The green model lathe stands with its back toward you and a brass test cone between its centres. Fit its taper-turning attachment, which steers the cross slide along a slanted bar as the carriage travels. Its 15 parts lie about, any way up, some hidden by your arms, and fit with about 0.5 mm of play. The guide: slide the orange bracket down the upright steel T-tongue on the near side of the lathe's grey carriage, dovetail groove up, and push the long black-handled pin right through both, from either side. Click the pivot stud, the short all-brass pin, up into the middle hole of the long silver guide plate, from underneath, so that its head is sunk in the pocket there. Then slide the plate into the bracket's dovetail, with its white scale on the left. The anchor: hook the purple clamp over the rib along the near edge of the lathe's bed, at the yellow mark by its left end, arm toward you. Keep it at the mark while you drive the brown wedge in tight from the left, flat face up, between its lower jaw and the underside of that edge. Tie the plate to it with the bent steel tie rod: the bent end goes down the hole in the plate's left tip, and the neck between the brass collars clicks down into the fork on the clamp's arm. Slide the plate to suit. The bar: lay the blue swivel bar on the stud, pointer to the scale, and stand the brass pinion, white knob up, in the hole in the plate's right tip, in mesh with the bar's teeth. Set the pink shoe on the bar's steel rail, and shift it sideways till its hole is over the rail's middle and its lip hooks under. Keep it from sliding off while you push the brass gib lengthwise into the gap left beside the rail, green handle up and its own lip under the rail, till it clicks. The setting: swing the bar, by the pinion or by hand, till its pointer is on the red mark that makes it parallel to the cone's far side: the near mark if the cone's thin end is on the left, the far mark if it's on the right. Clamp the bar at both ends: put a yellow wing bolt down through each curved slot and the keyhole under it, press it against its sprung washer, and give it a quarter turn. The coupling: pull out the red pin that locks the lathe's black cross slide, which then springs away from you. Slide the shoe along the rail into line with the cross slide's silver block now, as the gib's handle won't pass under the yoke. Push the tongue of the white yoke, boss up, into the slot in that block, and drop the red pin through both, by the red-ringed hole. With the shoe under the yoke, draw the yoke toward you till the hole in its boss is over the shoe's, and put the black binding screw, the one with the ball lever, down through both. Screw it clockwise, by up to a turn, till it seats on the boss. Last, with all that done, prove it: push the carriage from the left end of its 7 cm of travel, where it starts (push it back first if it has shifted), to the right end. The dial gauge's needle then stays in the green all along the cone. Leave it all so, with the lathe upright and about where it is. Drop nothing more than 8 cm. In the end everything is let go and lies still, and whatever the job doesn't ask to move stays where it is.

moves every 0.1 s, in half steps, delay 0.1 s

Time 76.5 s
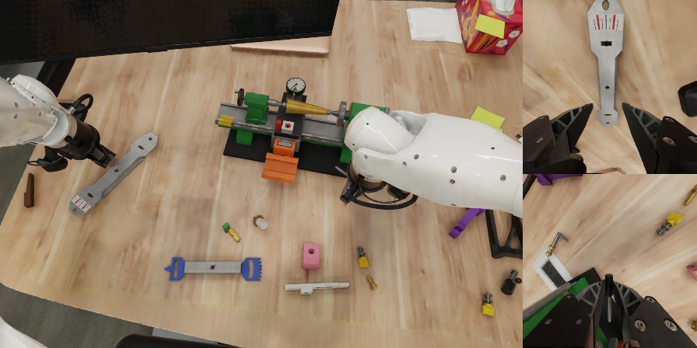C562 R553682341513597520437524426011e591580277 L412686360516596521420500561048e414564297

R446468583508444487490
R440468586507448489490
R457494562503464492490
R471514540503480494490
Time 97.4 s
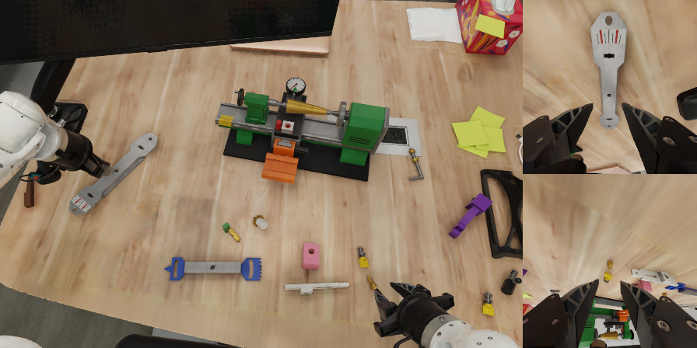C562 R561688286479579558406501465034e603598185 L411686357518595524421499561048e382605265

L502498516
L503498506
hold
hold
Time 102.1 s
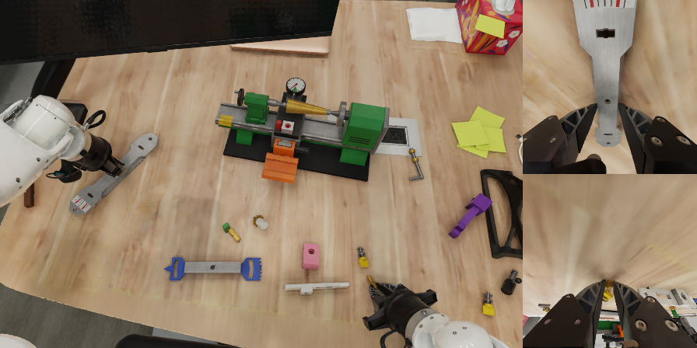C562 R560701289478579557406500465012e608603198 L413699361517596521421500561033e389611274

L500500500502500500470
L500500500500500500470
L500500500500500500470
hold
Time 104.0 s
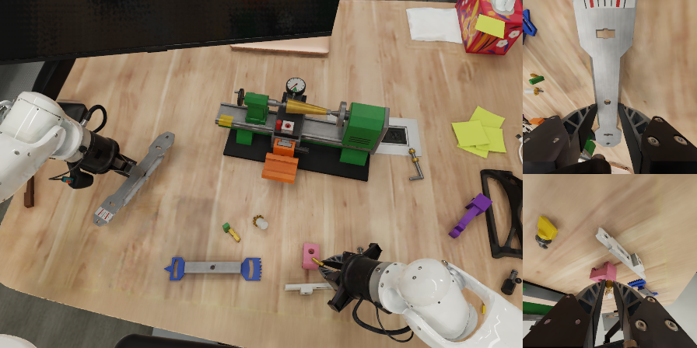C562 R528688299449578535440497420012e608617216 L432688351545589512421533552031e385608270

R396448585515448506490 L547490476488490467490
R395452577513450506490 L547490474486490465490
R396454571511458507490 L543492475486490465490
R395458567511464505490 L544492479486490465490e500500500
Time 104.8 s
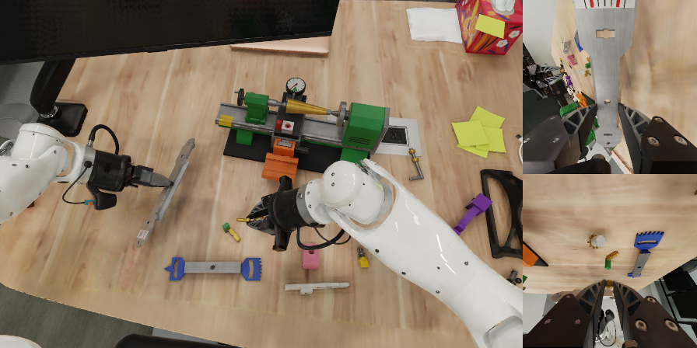C562 R491679318433573509489502401012e590633255 L451684341581559506443576531031e385611268

R485492510 L545492474486492465490
R490498503 L547490476486490465490
R496498502e509482511 L549492474486490465490
Re512478513 L551492472486492465490
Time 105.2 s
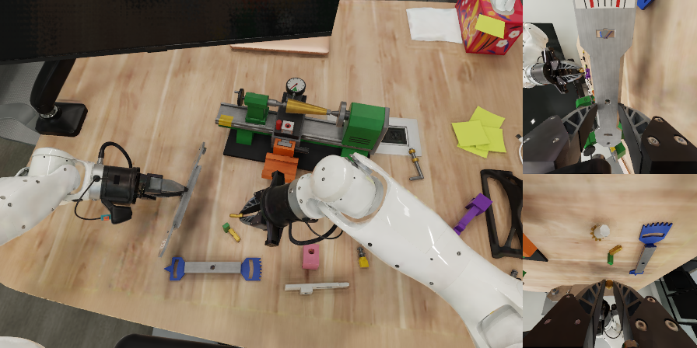C562 R488678319432573509490503401012e589631258 L461682336592538507462590519031e387616266

R505496505 L553490469486492465490
R502496504 L555488469486492465490
L558488467486492469490e512522497
L561488468488494471490e512522497
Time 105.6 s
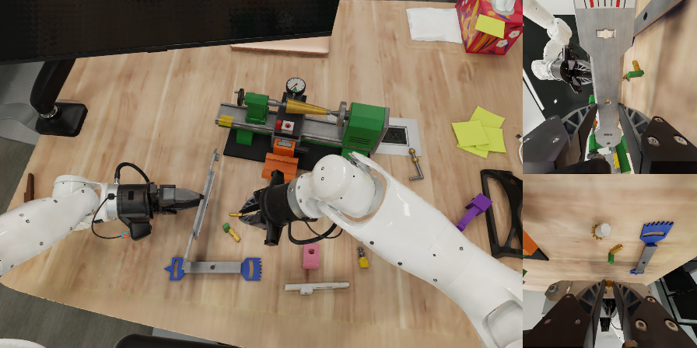C562 R488677319433573510490504401012e590629260 L471680330598515511484598508031e389621265

L551492470491496477490
Re507488505 L543490475494496481490
Re507488505 L528492482495498489490
R502498504 L519492490497500492490
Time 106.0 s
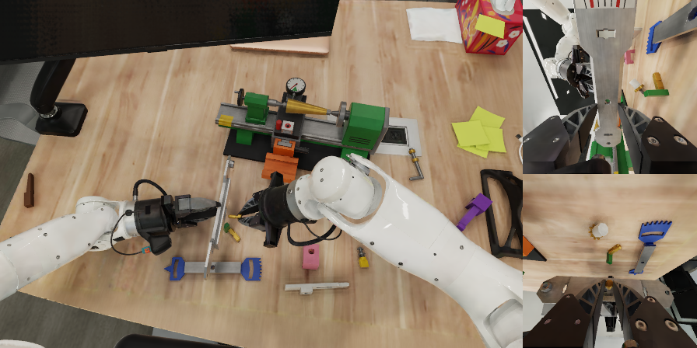C562 R488678319433573509490503401012e590628260 L480678325599502514498600502031e391625264

L508494497
L506494499
L504494500
L504496500
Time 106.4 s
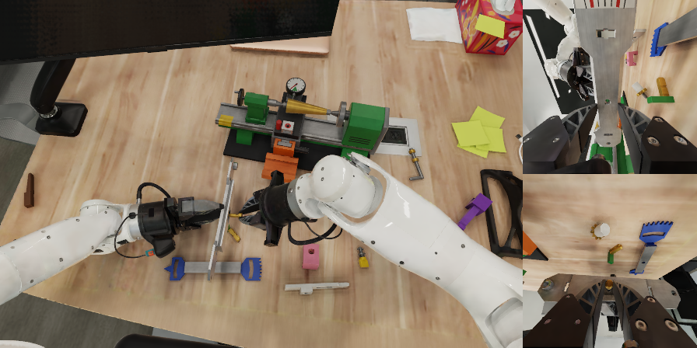C562 R488677319433573510490504401012e591628260 L482678324599500514499600501031e391626263

L502496502
L502496502
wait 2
R494500501
R488500501500502502490
R486500502
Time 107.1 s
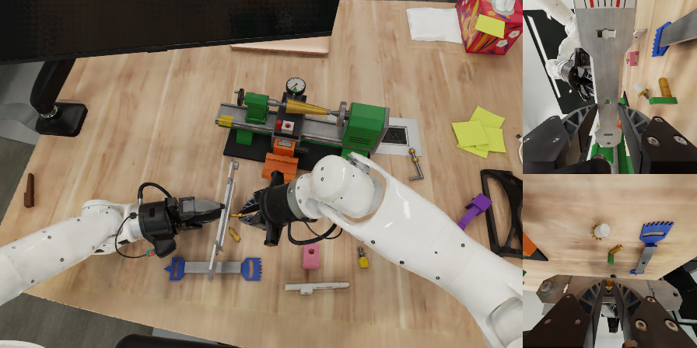C562 R488677320433573510489504401012e591628260 L482678324599500514500600501031e391626263

R484502498
R482500498
R486500498
R481500496
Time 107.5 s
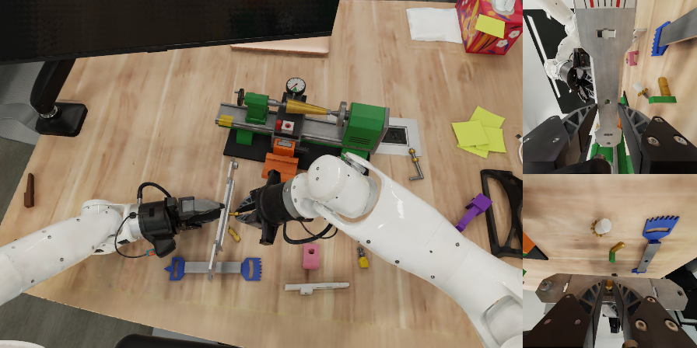C562 R486678320433573511488504401012e589629261 L482678324599500514500600501031e391626263

R500500500500500500490
R500500500 L504496498
L504496498
L504498498
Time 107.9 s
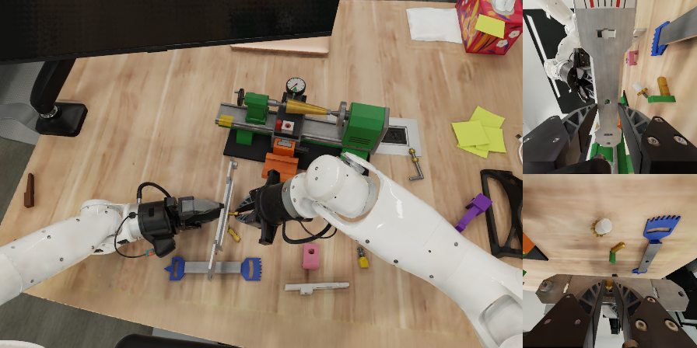C562 R486678321433573511488504401012e589629261 L482678324599500514500600501031e391626263

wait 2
R498496496
R499492494
R499494492
R495496493
R495498493
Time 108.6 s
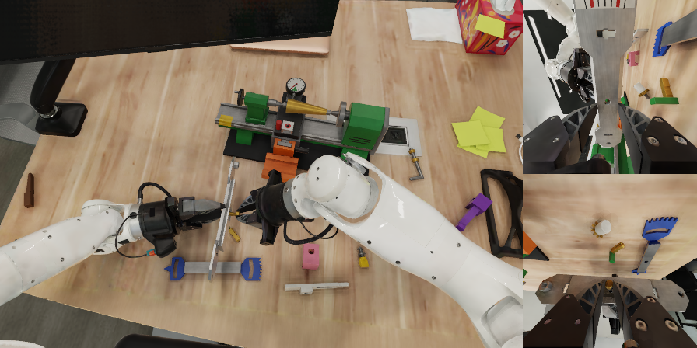C562 R487678320433574511488504401012e590628261 L482678324599499514501600501031e391626263

R495498495
R495498495
R495498495
R495498495
R496498497
R496498497
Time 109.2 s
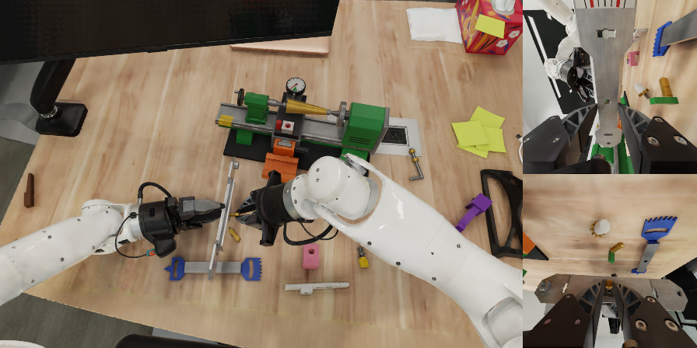C562 R487677320433573511488504401012e590629261 L482678324599499514500600501031e391626263

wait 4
R498502502
R496502502
R496500500500498500490
R496500500
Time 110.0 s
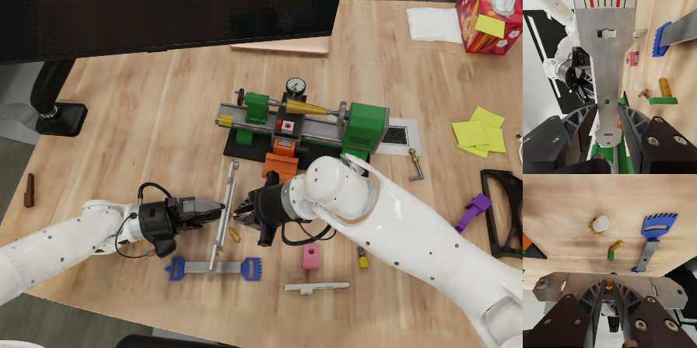C562 R486677320432573511488504401012e589629261 L482678324599500514500600501031e391626263

R494500501
R492500501
R492500501
R492500501
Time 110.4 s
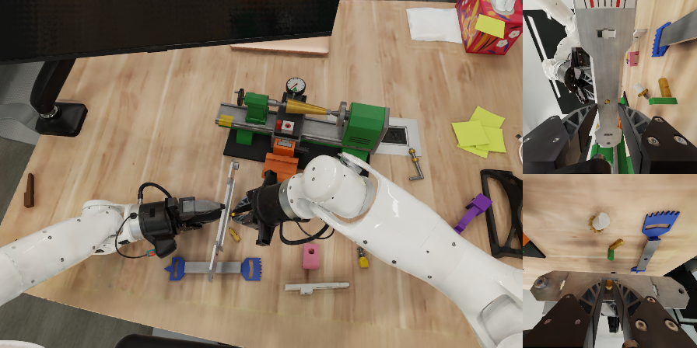C562 R485677320432573510489504401012e589629262 L482678324599500514500600501031e391626263

R492500501
R492500501
R494500501
hold
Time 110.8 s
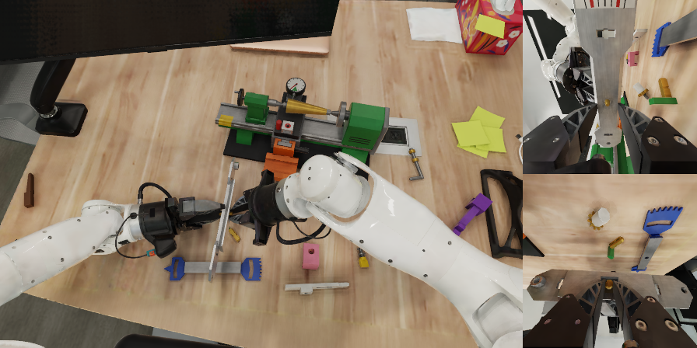C562 R483677320432573510489504401012e588629262 L482678324599500514500600501031e391626263

hold
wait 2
R500500500500500498514
R500500500500500498505
hold
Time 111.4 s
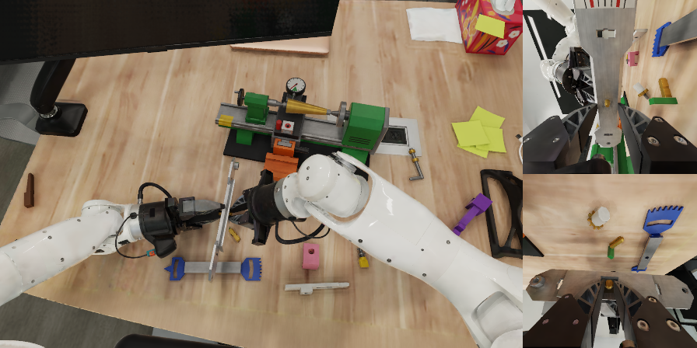C562 R483677320433573510489504401017e587629263 L482678324599500514500600501031e391626263

hold
hold
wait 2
R508500499
R514498500
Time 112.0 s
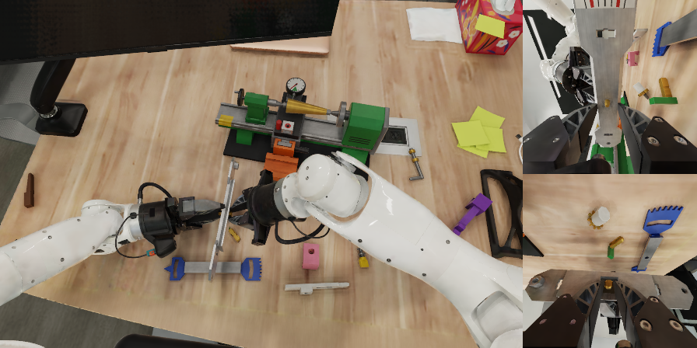C562 R483677320433573510489504401017e587629263 L482678324599500514500600501031e391626263

R514500502
R514500502
R516498502
R516498502
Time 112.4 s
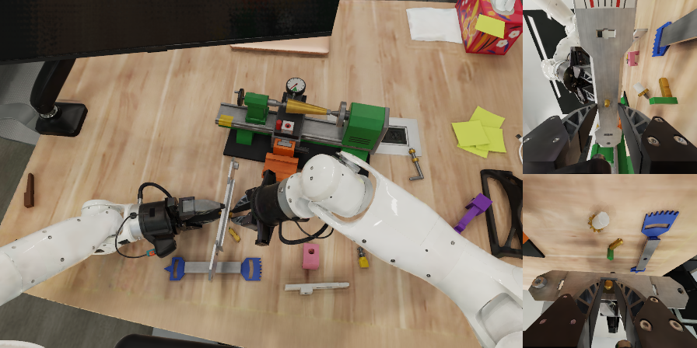C562 R485677319433573510489504401017e588629262 L482678324599500514500600501031e391626263

R510500503500500500484
R504500501500500500484
R504500503
R504502503
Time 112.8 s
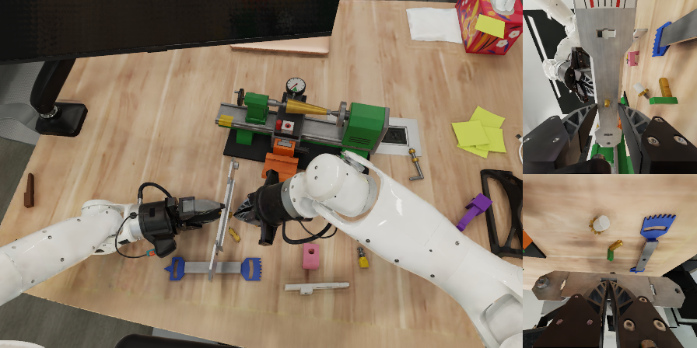C562 R486677319433573510490504401000e589628262 L482678324599500514500600501031e391626263

R504502503
R504502501
hold
hold
hold
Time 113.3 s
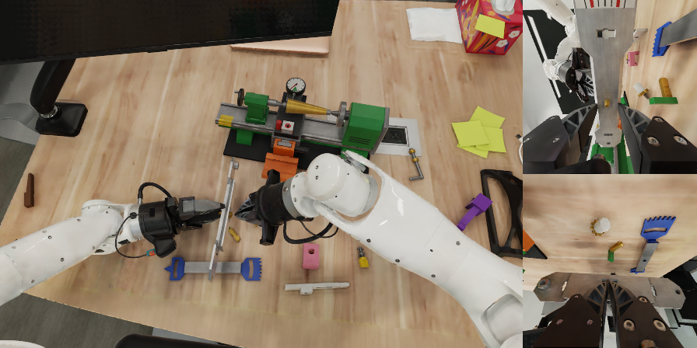C562 R487677320433574510489504401000e589628262 L482678324599500514500600501031e391626263

hold
R496498500
R492498501
R490500501
R488500501
R488500501
R486500502
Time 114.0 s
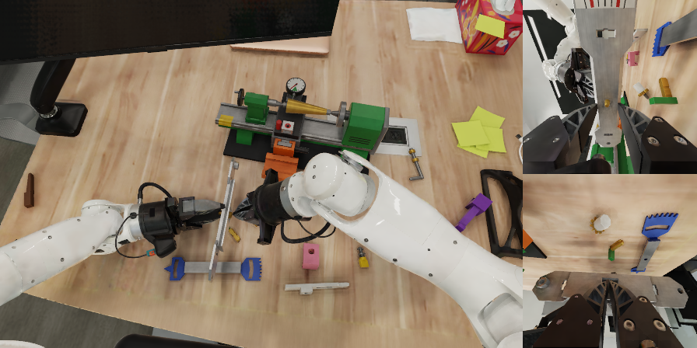C562 R485677320433573510489504401000e589628262 L482678324599500514500600501031e391626263

R488500501
R488500499
R488500499
R488500499
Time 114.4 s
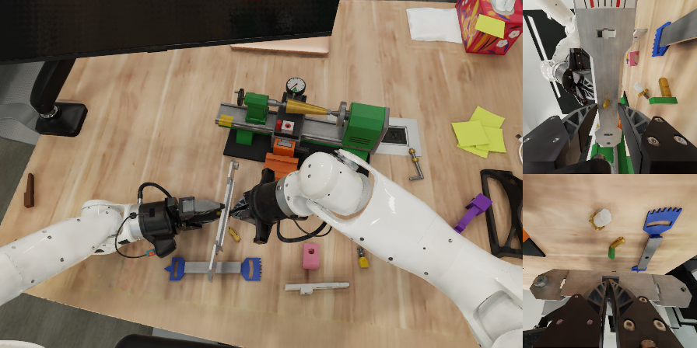C562 R484677320433573510489504401000e588629263 L482678324599500514500600501031e391626263

R488502499
R488502499
R486500500 L502496500
R500500500 L504496498
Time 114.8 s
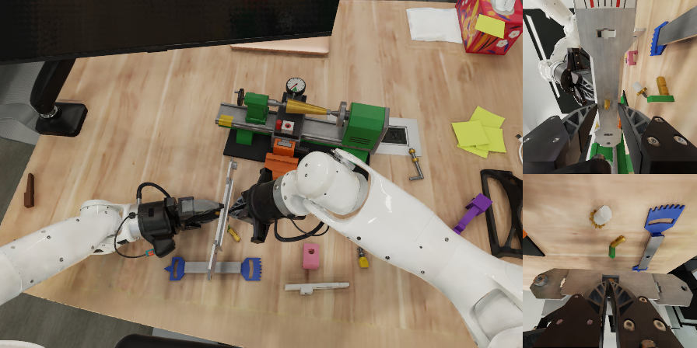C562 R483677321433574510489503401000e587629264 L481678324599500514499600501031e391626263

R500500500500500500500 L506494497
L506496497
L504496498
L504496498
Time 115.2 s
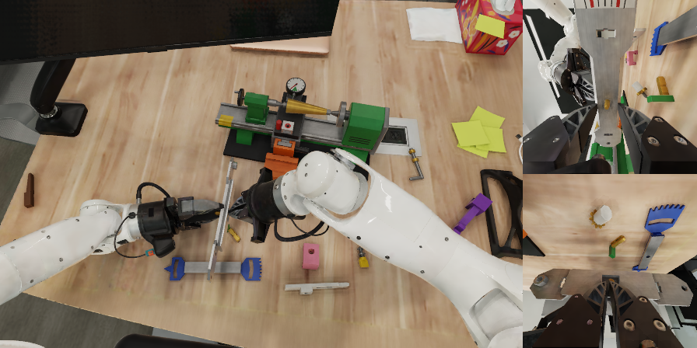C562 R483677321433574510489503401000e587629264 L481678324599500514499600501031e391626263

L504496498
R512496497500500500517 L504496498
R527494493500500500517 L504496498
R535492492500500500525
R535492494500500498515 L494506503
